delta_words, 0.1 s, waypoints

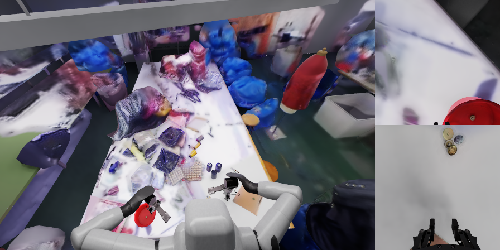R 259 1187 383, 0 100 0, -8 0 100, 29. L -259 1150 289, 0 100 -1, -63 -1 -77, 12. Camera 1247, -2 72 70, 100 3 0

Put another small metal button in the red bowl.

R left 17 near 1 ccw 4 open 1 L left 37 near 7 ccw 1 close 12
